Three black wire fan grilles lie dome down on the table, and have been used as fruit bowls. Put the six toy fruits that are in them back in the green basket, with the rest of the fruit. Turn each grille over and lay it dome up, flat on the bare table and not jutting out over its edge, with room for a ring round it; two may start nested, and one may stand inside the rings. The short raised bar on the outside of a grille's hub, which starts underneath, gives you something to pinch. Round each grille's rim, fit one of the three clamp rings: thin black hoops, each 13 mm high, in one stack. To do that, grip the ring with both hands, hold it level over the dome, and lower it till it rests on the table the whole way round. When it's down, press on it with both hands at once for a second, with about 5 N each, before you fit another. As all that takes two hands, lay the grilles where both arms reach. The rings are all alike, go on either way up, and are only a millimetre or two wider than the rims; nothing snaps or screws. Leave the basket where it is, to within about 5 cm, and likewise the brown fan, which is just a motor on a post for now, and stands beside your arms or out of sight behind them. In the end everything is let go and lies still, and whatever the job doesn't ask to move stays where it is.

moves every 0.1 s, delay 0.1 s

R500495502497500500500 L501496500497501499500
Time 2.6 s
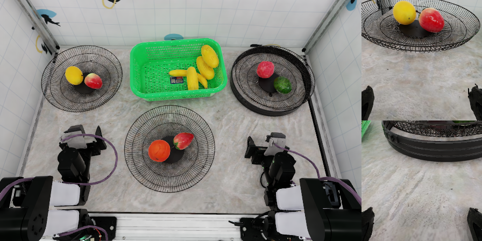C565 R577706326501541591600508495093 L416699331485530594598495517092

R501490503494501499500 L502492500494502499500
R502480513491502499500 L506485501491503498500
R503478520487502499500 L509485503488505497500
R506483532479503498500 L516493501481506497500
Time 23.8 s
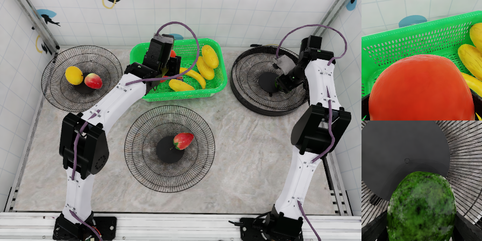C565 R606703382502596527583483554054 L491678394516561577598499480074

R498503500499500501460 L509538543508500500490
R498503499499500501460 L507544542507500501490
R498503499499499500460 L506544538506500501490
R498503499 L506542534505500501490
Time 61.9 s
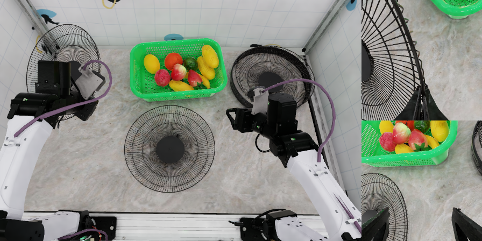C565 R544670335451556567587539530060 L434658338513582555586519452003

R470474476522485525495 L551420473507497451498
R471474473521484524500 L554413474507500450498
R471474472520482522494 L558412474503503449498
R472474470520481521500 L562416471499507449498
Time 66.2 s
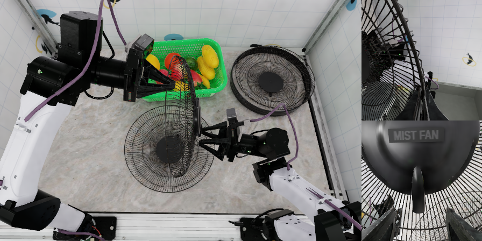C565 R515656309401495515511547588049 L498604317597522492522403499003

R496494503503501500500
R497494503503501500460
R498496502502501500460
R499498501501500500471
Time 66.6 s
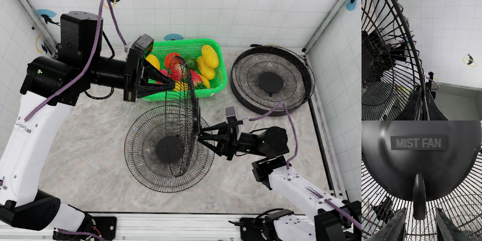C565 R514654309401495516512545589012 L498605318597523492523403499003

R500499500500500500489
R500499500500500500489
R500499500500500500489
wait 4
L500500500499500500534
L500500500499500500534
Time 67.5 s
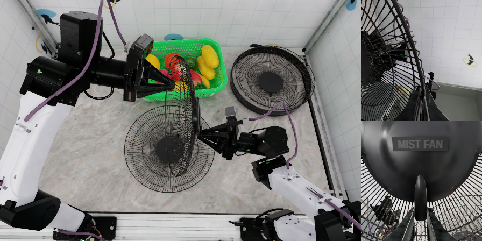C565 R514655310401495516512545588011 L498604317597523492523403499013

R500498500 L500501500499500500522
R500492499505500502490 L500504501
R500492499505500502490 L500504501
R500492499505500502490 L500504501
R500492499505500502490 L500504501
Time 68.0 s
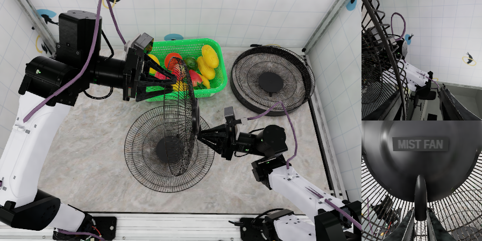C565 R514656310401497516513548587011 L498604317597522492522402498035

R500493499505500502490 L500504501
R515497498503501501490 L486503503498498502500
R530503498501501499490 L472502503498497503500
R541507499498505496490 L454518502498487509500
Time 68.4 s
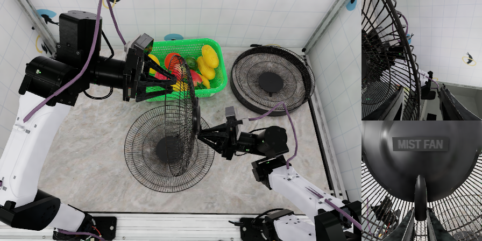C565 R516654311402495517513544589011 L496604317597523492523403500035

R546509499496508493490 L442534502498478515500
R538510496494508491490 L438553498495473521500
R532515496491508489490 L437555496497470525500
R528519499487508489490 L446549499498474525500
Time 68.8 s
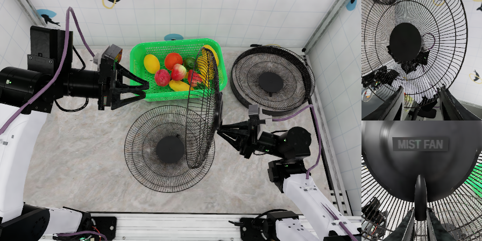C565 R530653312405500530528540587011 L478614318592536514535407511035

R528517501487509488490 L455544502497477523500
R530516499487511487490 L470532504497485517500
R531516496487512487490 L480523503498491512500
R533518492486514485490 L487514501499495508500
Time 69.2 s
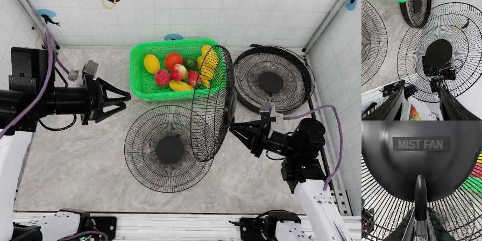C565 R539653316411513544545540580011 L470623318583549527546413519035

R535519489485515483490 L490510499499497506500
R540520483482516479490 L491509498499497505500
R544521478481516477490 L491508498499497505500
R550526469477516473490 L493506498500498504500
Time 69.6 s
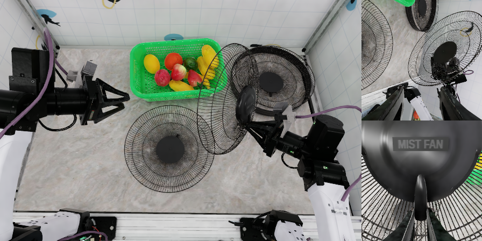C565 R554655317428535560570534563011 L468625319580552529548415521035

R553532460472516470490 L495503498500499503500
R554540451467513469490 L498502498
R554546445462510469490
R551557440459507472490
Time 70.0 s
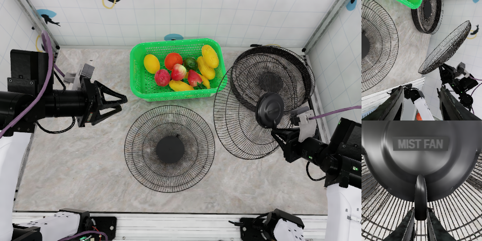C565 R575662311462569562591515539011 L467626318579554529550416522035

R548562436457505474490
R535563442462502480490
R524565449466501486490
R509562460473500494490
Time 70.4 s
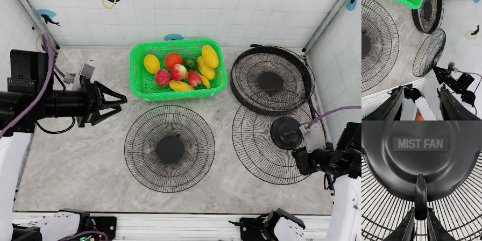C565 R590678299491593536596498529011 L467626318579554529550416521035

R501555471481500499490
R496543483489499502490
R493537488494499504490
R491534490495499505490
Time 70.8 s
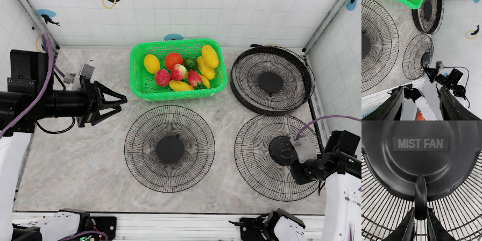C565 R594692294498597524596495528011 L467626318579554529550416521035

R489534490495499506490
R488526489495499507490
R487518489495499507490
R486511489495499508490
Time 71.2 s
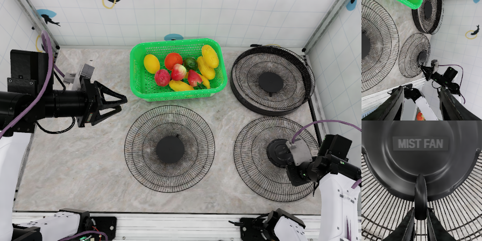C565 R594698294499597524596494528011 L467626318579554529550416521035

R486511488495499508490
R486511488495499508490
R486511488495499508490
R487510488495499507519
R489508489495499506519
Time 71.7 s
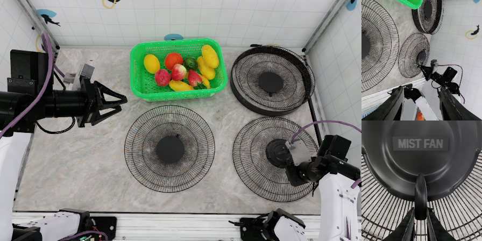C565 R593699294496597524596497529013 L467626318579554529550416521035

R492506490496499505516
R493505490496500504500
R495504490496500503500
R496502492496500502500
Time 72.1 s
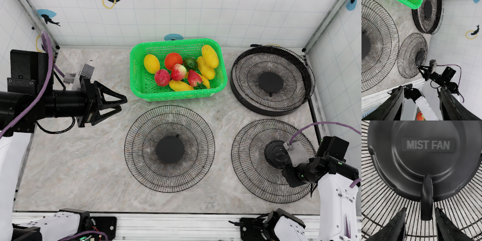C565 R592700293493597524595499530029 L467626318579554529550416521035

R498488492497500501500
R499474491
R496461494498502503500
R492453497498504505500
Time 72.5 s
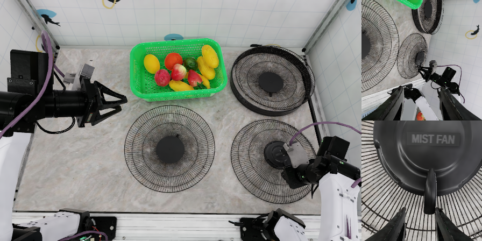C565 R591696292491597521595502531029 L467626318579554529550416521035

R470455502495509511500
R449459505490514517500
R428471510486520521500
R421480512483526521500
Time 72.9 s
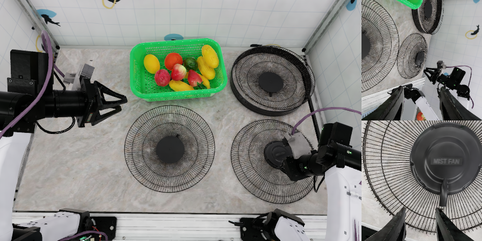C565 R578684296481597517595514528029 L467626318579554529550416521035

R419491513483531518506
R421496517485534515506
R425503521490536513500
R427506528496536512500
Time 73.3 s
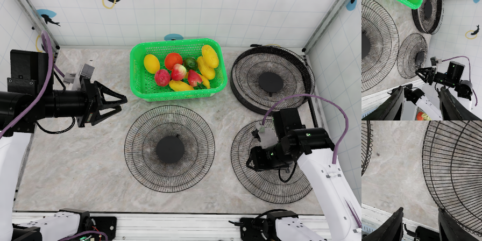C565 R552685296469595501595531506034 L467626318579554529550416521035

R440507529500532511500
R451509525501528511500
R471506521502522508500
R483500517503515506500
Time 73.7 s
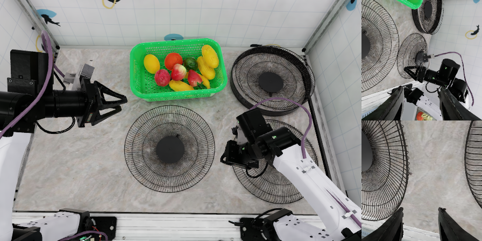C565 R536689300463593506591538484034 L467626318579554529550416522035

R492497515504510504500
R494497511503507503500
R496498509503505502500
R496498507503504501500
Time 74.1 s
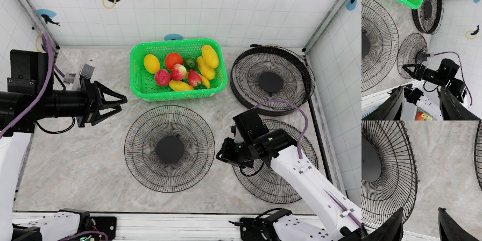C565 R535688302461592510589540478034 L467626318579554529550416522035

R497498506502502501500
R498499504
R500499503
hold
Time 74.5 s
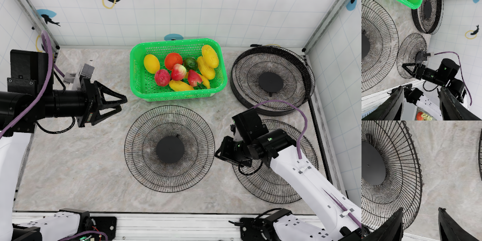C565 R534688304460591512588542477034 L467626318579554529550416521035

hold
hold
R495511503
R490522505501500499500
R487530505
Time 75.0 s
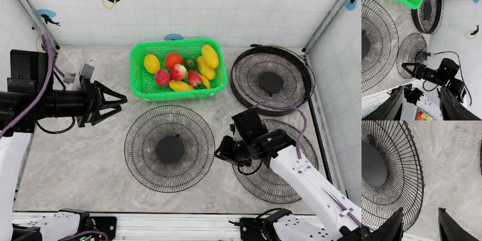C565 R533690304460591512588542478034 L467626318579554529550416521035

R487531506
R488525510503501500500
R489521511503501501500
R493513509503501501500
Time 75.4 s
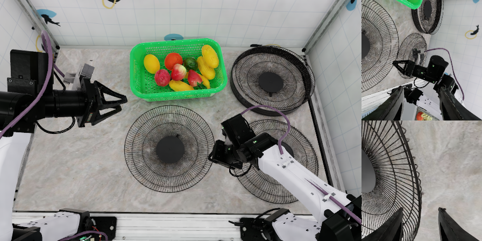C565 R529700304461591510589541478034 L467626318579554529550416521035

R496506506503501500500
R498502504
R500501502
R501502501500501499489
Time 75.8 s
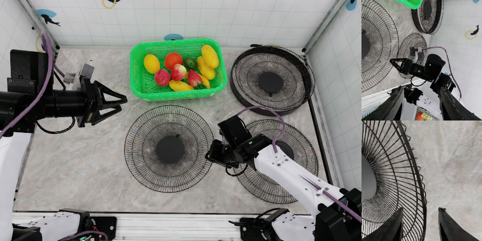C565 R528701306460591513588542479034 L467626318579554529550416521035

R502502500500501499489
R502502500500501499494
R501502499
hold
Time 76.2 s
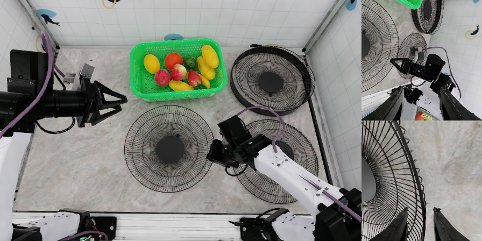C565 R528701306461591513588541478025 L467626318579554529550416521035

hold
hold
hold
R500500500500500500475
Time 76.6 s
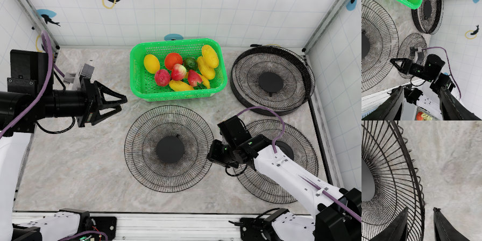C565 R528701306461591513588541478025 L467626318579554529550416521035

R500500500500500500475
R500500500500500500493
R497497501
R497496501
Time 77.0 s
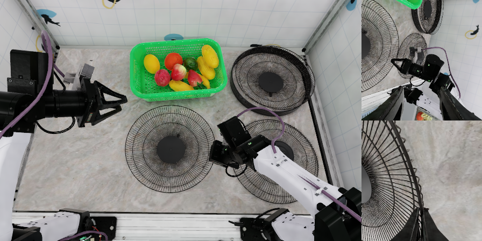C565 R529702306463592513589539477003 L467626318579554529550416521035

R497496501
R497496501
R497496501
R497496501
R497497501
R497497501
R497497501
R497497501
R497497501
R497497501
R497497502
R498497502
R498497502
R498497503
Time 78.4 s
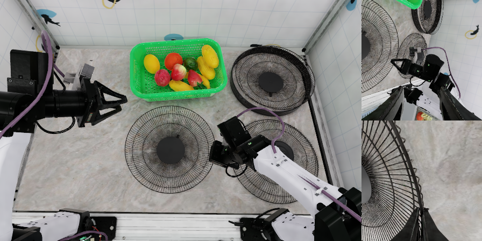C565 R529702305462592512589539477003 L467626318579554529550416521035

R498497503
R498497503
R499483503 L490505495499497500500
R499469503 L481510490498493501500
R500452503509494504498 L467519482496487501509
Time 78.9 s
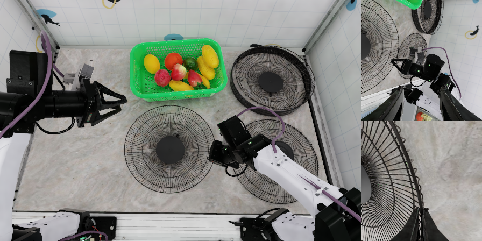C565 R528699306462592512589540477003 L465627317578554531549416523035

R503441501517488507498 L458525476494484502509
R505442499527480510498 L454529474492481503509
R505446501534475511498 L455532473490481504500
R501457506538473510498 L464531475489485504500
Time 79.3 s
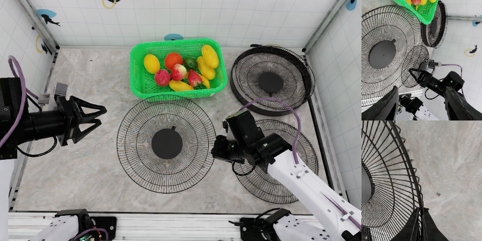C565 R528681307451583526586551499003 L450632310569555546543417535047

R497467508541472510498 L471529478488488504500
R491473511543472509498 L483522485490494504500
R486471514546472510498 L491518489492498503500
R480464518550473512498 L497515492493500503500
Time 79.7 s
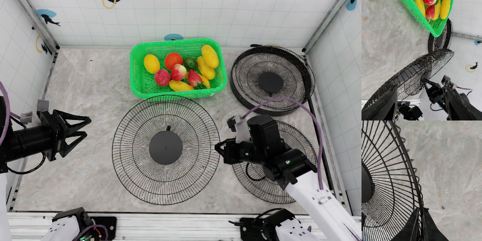C565 R528674308436567537577551539003 L444635307564558550540419544047

R477459519552473513498 L497514493494500503500
R474456520554474514498 L497513493494500503500
R472454519555475514498 L497512493494500502500
R470453518555477513498 L498510495495500502500
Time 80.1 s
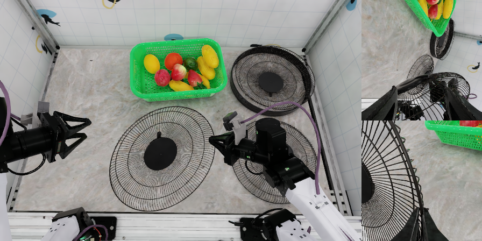C565 R521666312419541542556533576003 L443637306563560549541421545047

R469456518554479513498 L498507497496500501500
R468457517553481512498 L499505499
R468457514553482513498 L499503500
R465455511555483513498 L499501501
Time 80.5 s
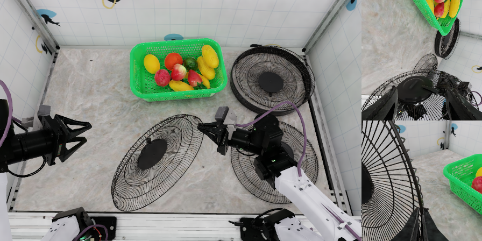C565 R512658319408515536536498593003 L443639304562563547542423548047

R463451509556484514498
R461445511558485514498 L500500502
R462439512559487516498
R462441512558489516498
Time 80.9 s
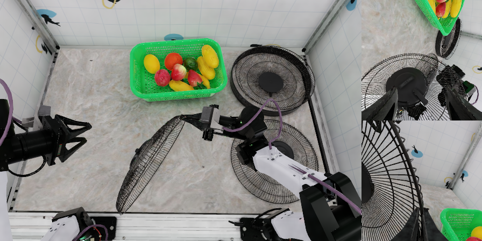C565 R498649324401492515516455588003 L443639305562563546542423548047

R461449511555491516498
R460456512552493515498
R459461515549494515498
R460465518545496514498
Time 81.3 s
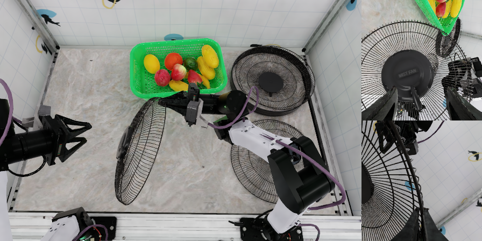C565 R483635327403479486511415552003 L443639305562563546542423548047

R460469520541498514498
R467477519531501513498
R471483519523502511498
R482492518510505509498
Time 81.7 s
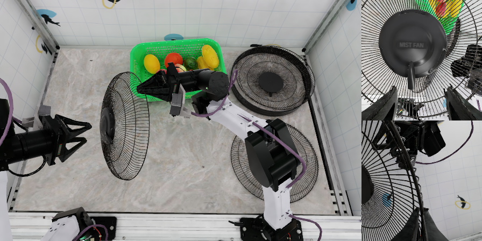C565 R472627329408481465516402511003 L443639305562563546542423548047

R488496518501507507498
R492499518493508506498
R493498519491509506498
R492497520490509506498
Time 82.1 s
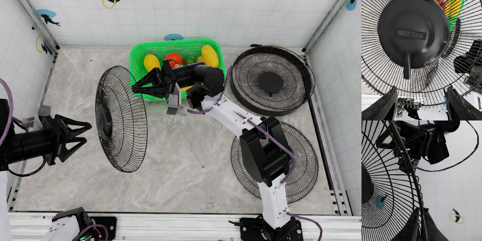C565 R471627328410484460517401502003 L443639305562563546542423548047

R492496520490510507498
R493495520490510507498
R494493519490510507498
R496491517491509507498
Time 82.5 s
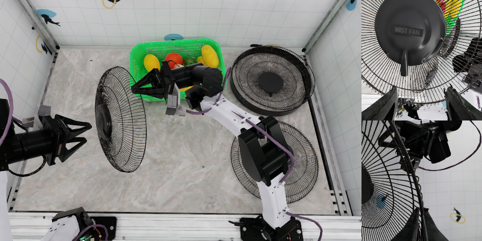C565 R470628329409482462518402504003 L443639305562563546541423549047

R497491515492508506498
R498493512494507505498
R499494509495505504498
R500496506497504503498
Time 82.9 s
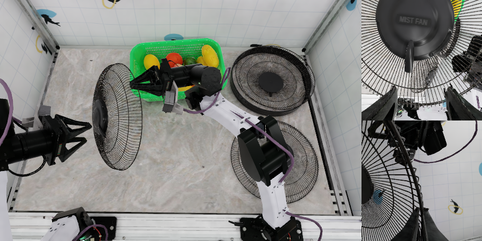C565 R469626332408477468521403508003 L443639305562563547541423549047

R500498503499502502498
hold
hold
hold
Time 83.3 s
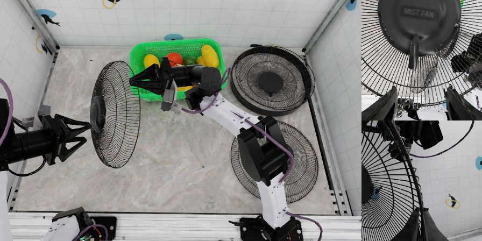C565 R469626333408475471523403510003 L443639305562563547541423548047

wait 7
L503510504505504502500
L507521508510509503500
L511527511510510503500
L514525511509509503500
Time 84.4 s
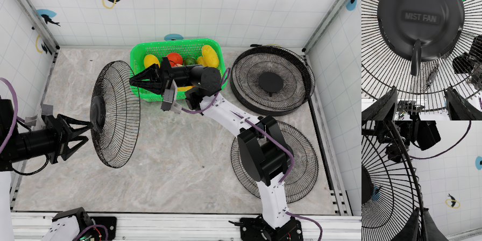C565 R469626333408475471523403509003 L444644307564562546544422545047

L515515513509506503500
L514512512507503502500
L507508509505500502500
L501507506503498502500
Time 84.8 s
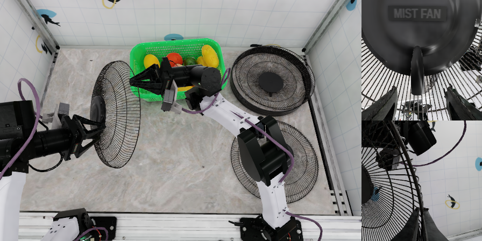C565 R469626333408475470523403509003 L449648310567559545547419536047

L497505503502497503500
L498506500500498503500
L498507499500498503500
L498507499
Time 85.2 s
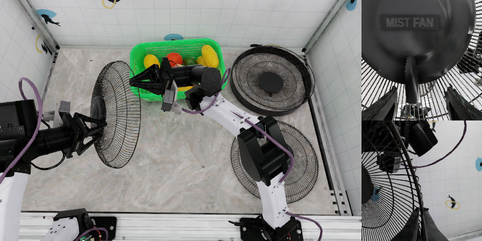C565 R469626333408476470523403509003 L449648311566559547547419536047

L498506499500499502460
L499504499500500501460
L500503500500500501472
L501499500500501500489
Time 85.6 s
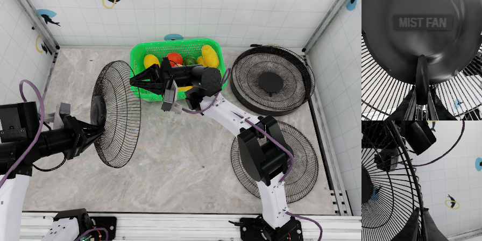C565 R469626333408475470523403509003 L448650310564560547548420537011

L501499500500501500489
L501499500500501500489
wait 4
R500499500499500500534
R500499500499500500534
R499500500499499499521
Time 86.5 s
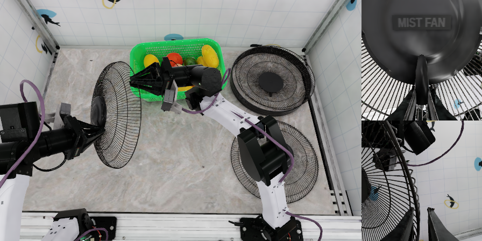C565 R469625333408474471525403508035 L449651310564562545548421539011

R500503500 L500495501503500499490
R500503500 L500494502504500499490
R500503500 L500494502504500499490
R500503500 L500494501504500499490
R500503500 L500494501504500499490
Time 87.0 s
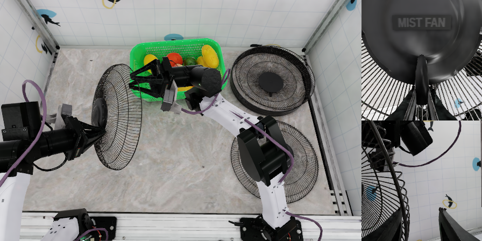C565 R469625333408474471525403508035 L449651310564562545548422539011

R510506503 L487492497504500501490
R520509507 L474489494503500503490
R525516511493506498500 L460502495503499517490
R528522515487512497500 L457515496503500529490
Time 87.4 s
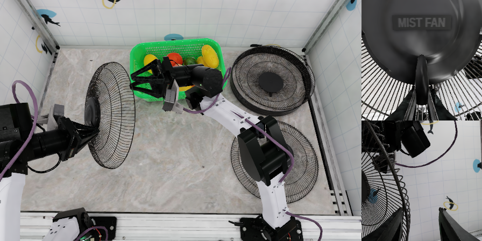C565 R472625333408475470524403509035 L441649310559562551550422537011

R535530518479521495500 L458540497499499539490
R540520518478528495500 L457555499495495545490
R546516520478533493500 L458568496491492547490
R549520525477536491500 L459571495490490548490
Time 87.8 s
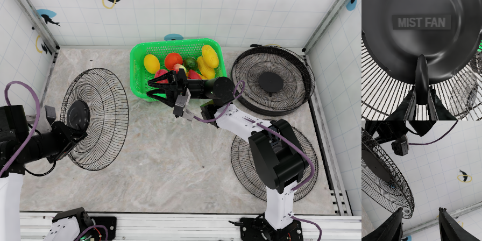C565 R482637336402479495519407532035 L432663309533581548575446539011

R551531528475538487500 L463567485486486545490
R552542529473538484500 L467562475483482542490
R555546527472537481494 L473547471482480532490
R558548524472536479494 L476535470482478524490
